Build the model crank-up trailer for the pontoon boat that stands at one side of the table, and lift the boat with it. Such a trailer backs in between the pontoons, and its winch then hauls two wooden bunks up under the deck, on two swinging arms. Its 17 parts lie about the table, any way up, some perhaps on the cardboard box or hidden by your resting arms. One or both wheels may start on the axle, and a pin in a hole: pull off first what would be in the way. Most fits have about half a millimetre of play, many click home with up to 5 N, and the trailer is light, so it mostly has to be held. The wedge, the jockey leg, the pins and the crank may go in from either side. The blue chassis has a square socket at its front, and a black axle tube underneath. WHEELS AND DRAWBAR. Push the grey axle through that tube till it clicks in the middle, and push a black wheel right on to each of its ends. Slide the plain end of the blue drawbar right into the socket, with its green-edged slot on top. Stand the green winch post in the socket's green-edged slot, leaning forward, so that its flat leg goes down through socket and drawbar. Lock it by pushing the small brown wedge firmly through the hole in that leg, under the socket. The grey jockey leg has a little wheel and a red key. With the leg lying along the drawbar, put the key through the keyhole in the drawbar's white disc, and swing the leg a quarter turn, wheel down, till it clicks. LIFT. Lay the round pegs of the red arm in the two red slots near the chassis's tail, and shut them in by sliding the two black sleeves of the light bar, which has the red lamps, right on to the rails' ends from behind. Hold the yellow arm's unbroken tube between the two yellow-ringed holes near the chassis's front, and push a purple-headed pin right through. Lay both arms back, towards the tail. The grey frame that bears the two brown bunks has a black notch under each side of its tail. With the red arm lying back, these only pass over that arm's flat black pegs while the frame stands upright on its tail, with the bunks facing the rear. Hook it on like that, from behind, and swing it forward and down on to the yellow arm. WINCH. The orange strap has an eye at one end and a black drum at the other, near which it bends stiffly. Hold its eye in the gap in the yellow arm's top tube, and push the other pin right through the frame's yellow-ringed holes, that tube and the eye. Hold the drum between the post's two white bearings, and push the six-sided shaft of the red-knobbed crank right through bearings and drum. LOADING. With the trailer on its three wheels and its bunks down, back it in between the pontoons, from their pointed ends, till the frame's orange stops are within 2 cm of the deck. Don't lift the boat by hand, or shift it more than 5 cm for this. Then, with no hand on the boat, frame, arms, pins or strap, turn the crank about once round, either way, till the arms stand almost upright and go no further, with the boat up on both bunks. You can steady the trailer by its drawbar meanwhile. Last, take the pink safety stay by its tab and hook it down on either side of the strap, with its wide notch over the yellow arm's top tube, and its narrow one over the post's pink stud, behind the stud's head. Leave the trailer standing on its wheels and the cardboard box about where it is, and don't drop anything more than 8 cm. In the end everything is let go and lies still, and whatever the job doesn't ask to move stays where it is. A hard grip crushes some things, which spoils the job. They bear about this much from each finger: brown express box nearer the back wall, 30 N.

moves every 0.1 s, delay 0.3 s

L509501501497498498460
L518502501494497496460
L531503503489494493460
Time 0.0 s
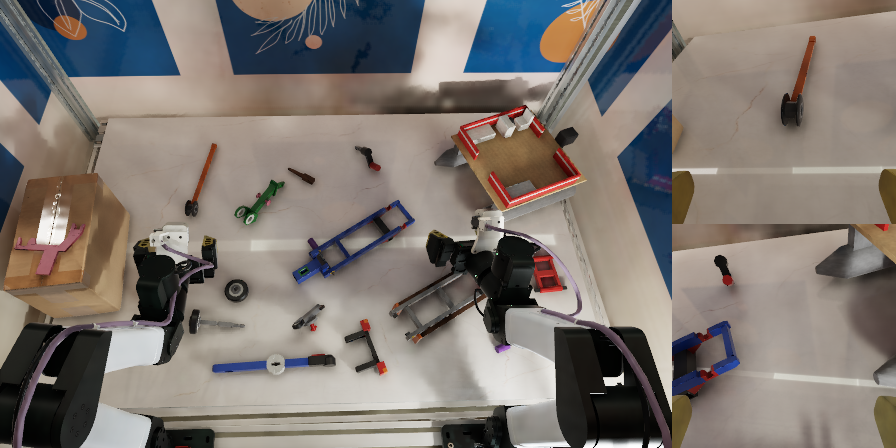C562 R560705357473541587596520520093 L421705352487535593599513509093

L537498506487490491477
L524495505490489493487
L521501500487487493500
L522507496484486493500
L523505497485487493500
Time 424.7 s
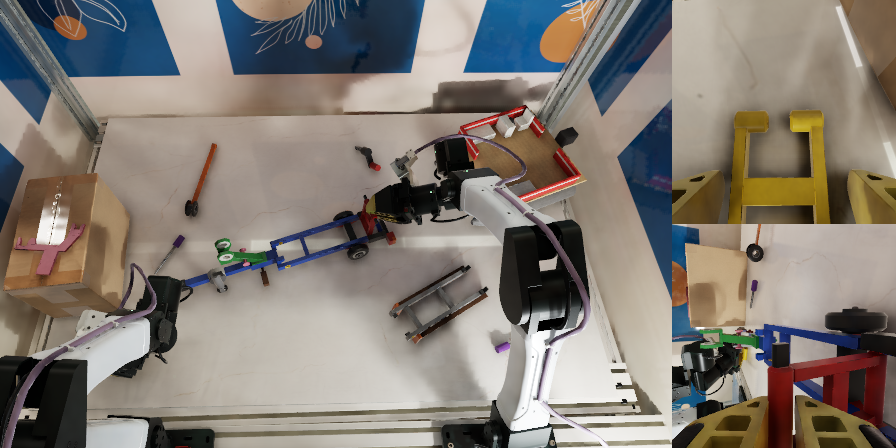C562 R515698364408538502538592514011 L392723303430571510513499599062

R499496500501498500489
R499494500502498499489
R498494500502498497494
R499495500502499495500
R500493502503499494500
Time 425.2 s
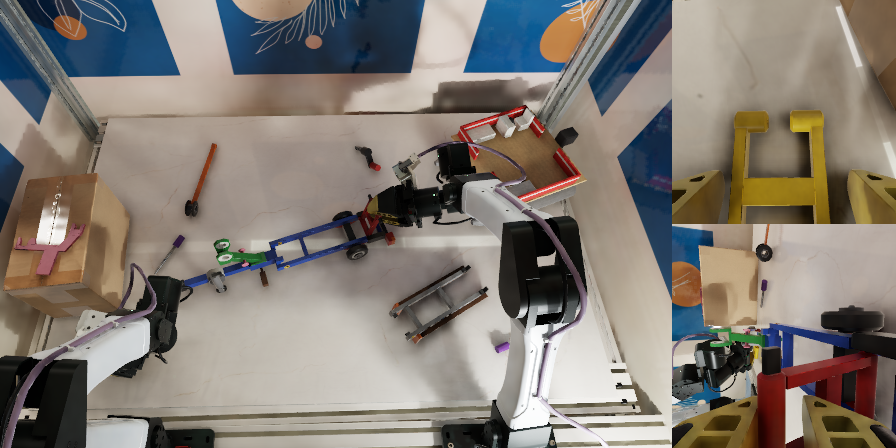C562 R516700364406533501533594512016 L392723303430571510513499599062

R500493502504499492500
R499491502506499490500
R498491502507499488500
R498489501508499487500
R497485501509498486500
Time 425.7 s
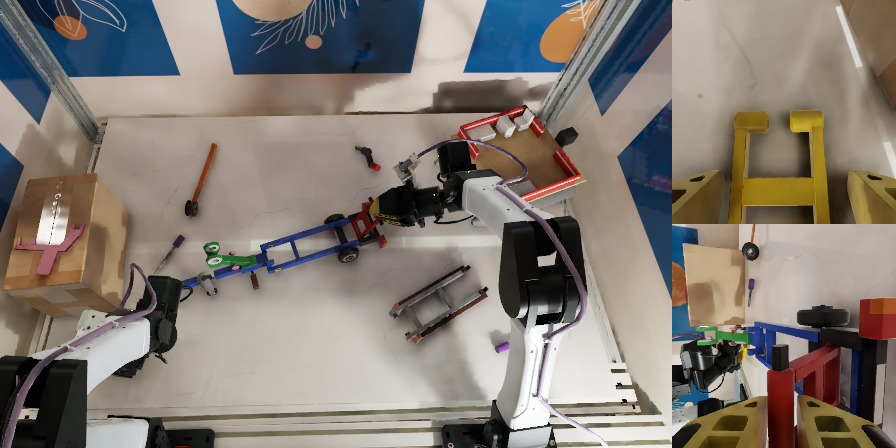C562 R517702365408540501540591513013 L392723303430571510513499599062

R498482501510498485500
R498478502511498485500
R499476502512498485500
R506479505511499486500
R514483508510499487500
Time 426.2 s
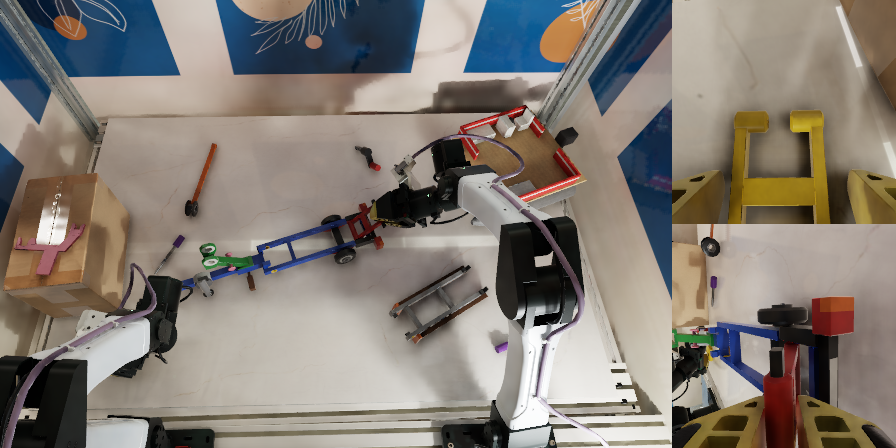C562 R518706365417555503555582516013 L392723303430571510513499599062

R518489510509499491500
R519492510507499495500
R517495509505499498500
R516496509504499499500
R513496507503499500505
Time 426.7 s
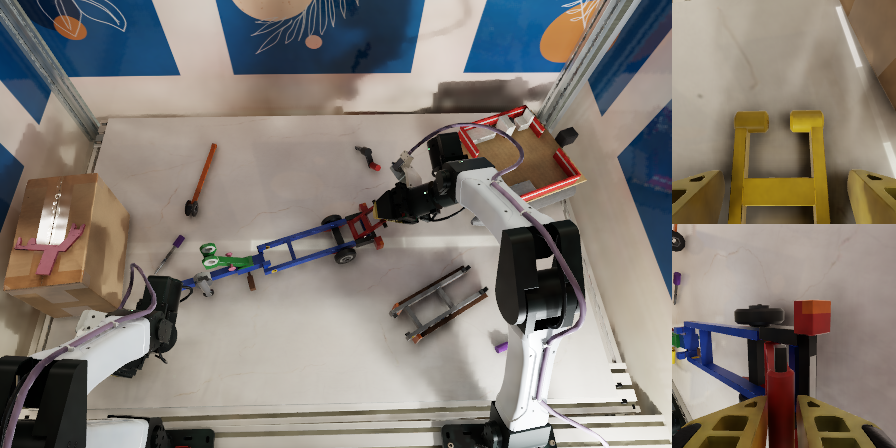C562 R520707366426567506567571523013 L392723303430571510513499599062

R510496505502498500505
R509497504
R509496504
R509496503
R508495503
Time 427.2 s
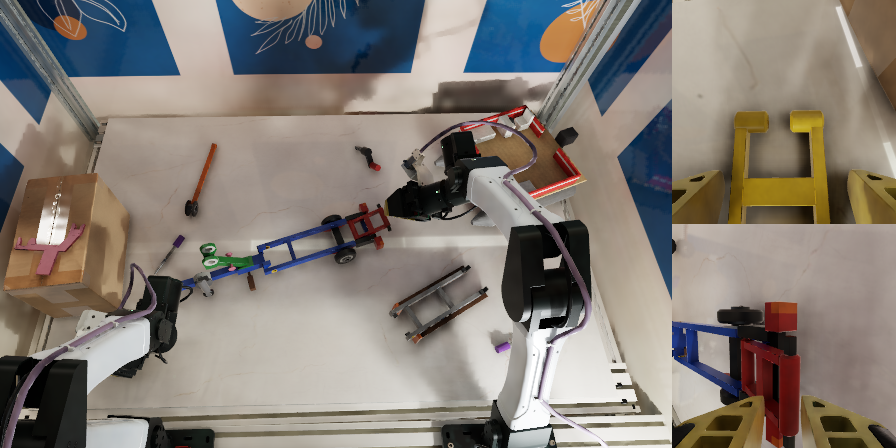C562 R526707368427568509568569525018 L392723303430571510513499599062

R505495502
R502495502
R500494502
R499494502
R499494502
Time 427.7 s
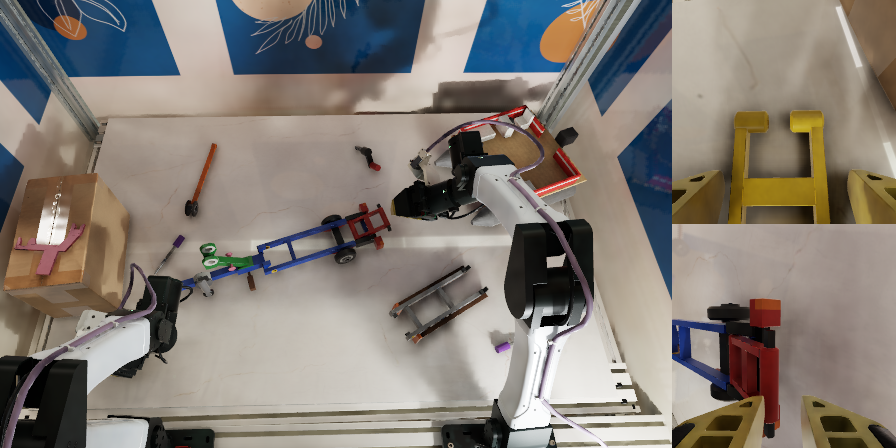C562 R530708368428569509568569525018 L392723303430571510513499599062

R499495501
R499497500
hold
hold
R499498500
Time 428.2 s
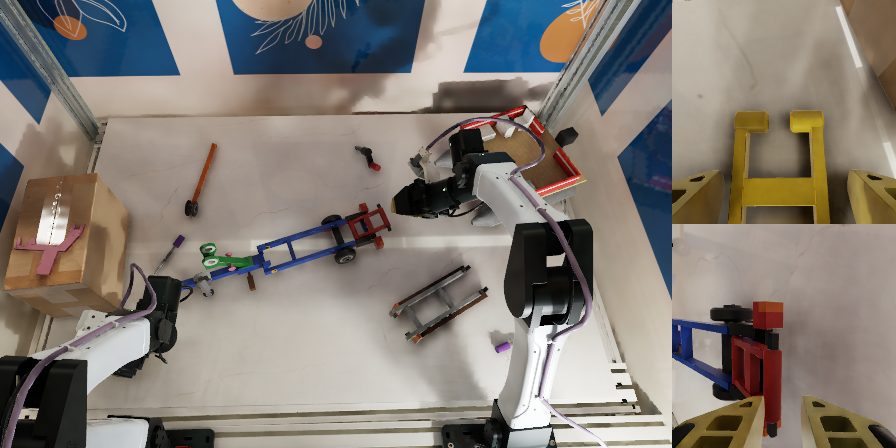C562 R530707369428569508568568526018 L392723303430571510513499599062

R499498500
hold
R507492499
R514486499
R513487499
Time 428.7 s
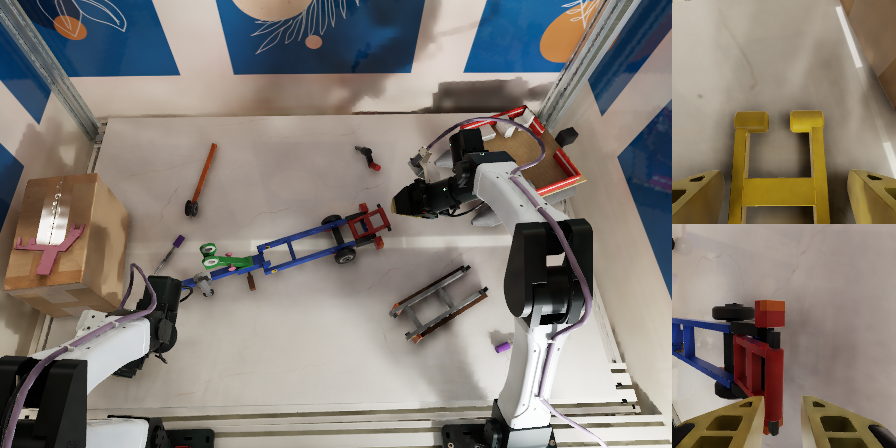C562 R530706368427568508567569526018 L392723303430571510513499599062

R507491498
R500495495
R498496495
R497496496
R498496497
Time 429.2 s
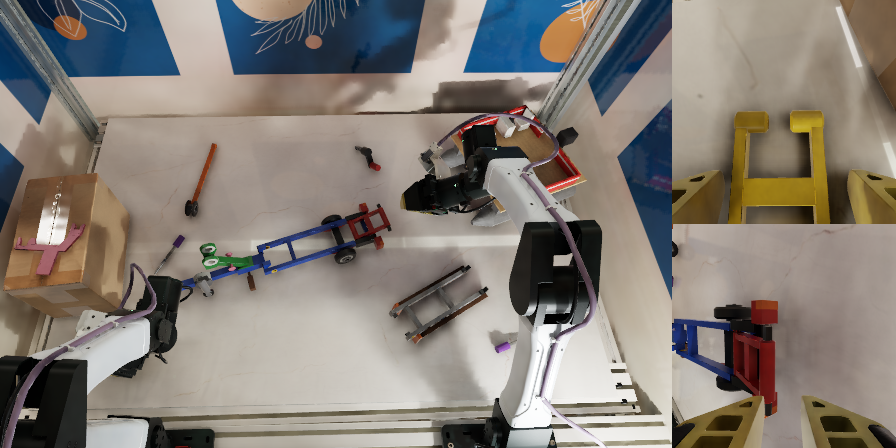C562 R534704369427568509567569525018 L392723303430571510513499599062

R498496497
R498496498
R498496498
R498496498
R498496498
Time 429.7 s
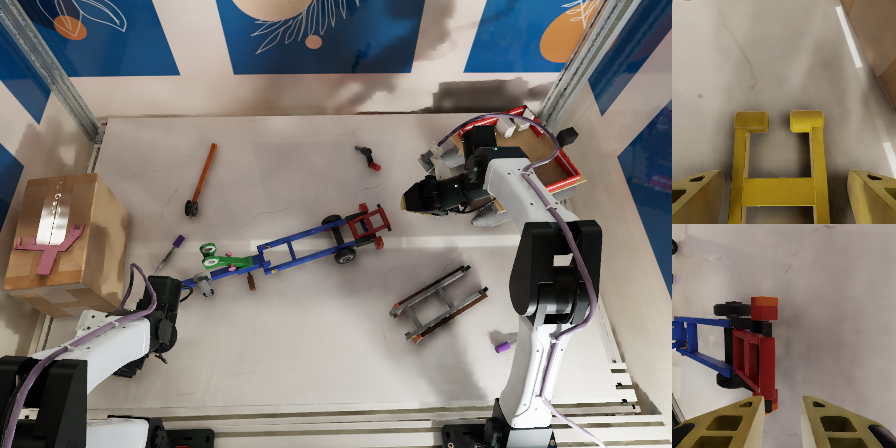C562 R534704369427568508567570525018 L392723303430571510513499599062

R498496498
R499496499
R500497499
hold
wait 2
R500502499
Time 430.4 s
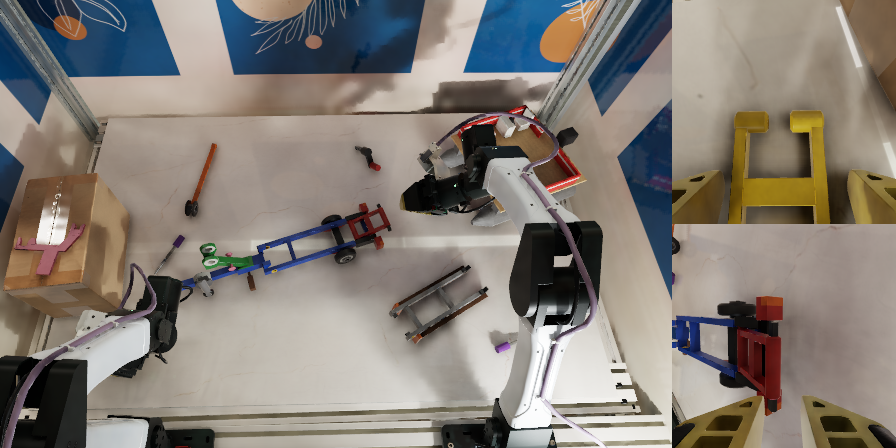C562 R534703369427568508567569526018 L392723303430571510513499599062

R500502499
hold
hold
hold
hold
L500500500500500500460
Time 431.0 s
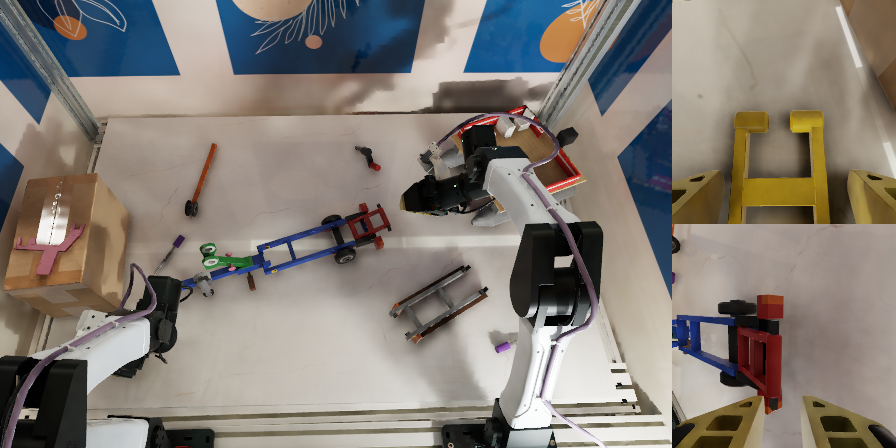C562 R534703368427568508567569525018 L392723303430571510513499599062

L500500500500500500460
L502500501500501499460
L502500501500501499460
L502500501500501499460
L502493501
L502485501
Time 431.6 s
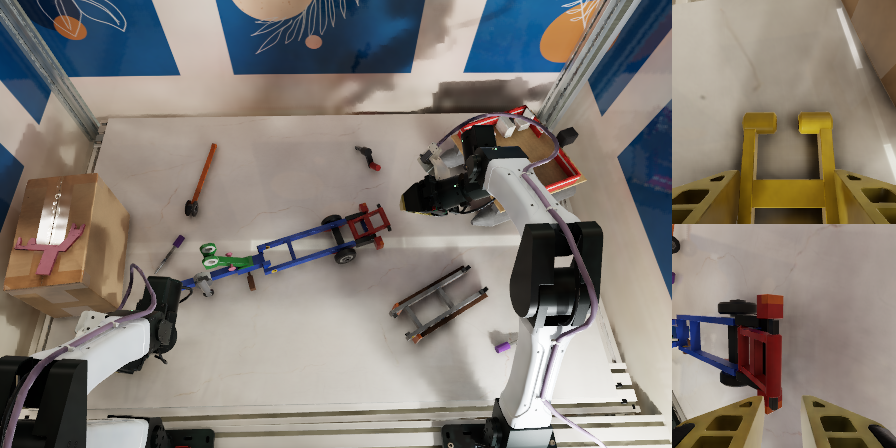C562 R534703368427568508567569525018 L391723303430570510513499599044

L502479501
L501472501
L500474504
L499478504
L498484503
L498485503
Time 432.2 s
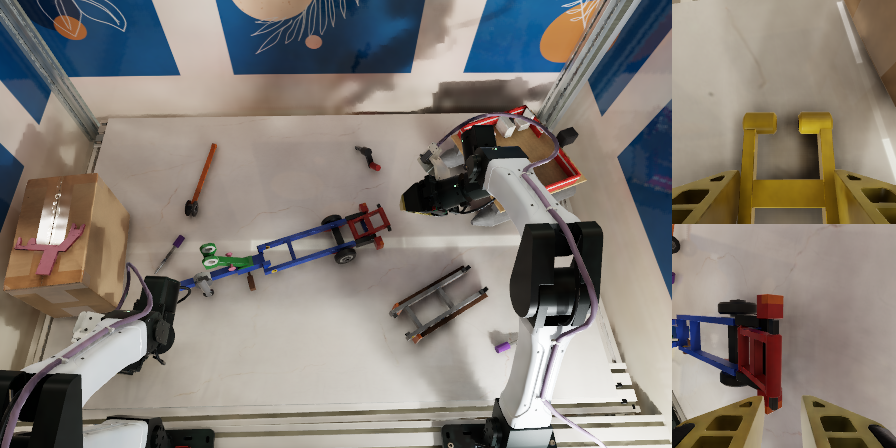C562 R534703368427568508567569525018 L392721302432572510513498599044

L498485505
L498485505
L498486505
L498490503
L498494500
